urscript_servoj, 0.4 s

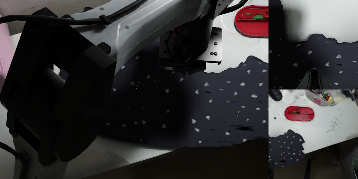R joints -12 77 99 -84 -6 -12, 279 -271 312, 47 1 -88, 3 -100 0, 98. L joints -40 123 100 -71 0 -36, 304 -25 65, -5 4 -100, -6 -100 -3, 9. Camera -1 3 708, 38 10 -92, 3 -100 -9
servoj([-0.2098, 1.3523, 1.7212, -1.4580, -0.1132, -0.2168]) # right
rq_move(0) # right
servoj([-0.6945, 2.1401, 1.7404, -1.2345, 0.0016, -0.6348]) # left
rq_move(231) # left

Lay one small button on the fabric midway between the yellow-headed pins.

servoj([-0.7549, 2.0078, 1.5262, -1.1104, -0.0033, -0.4974]) # left
rq_move(241) # left
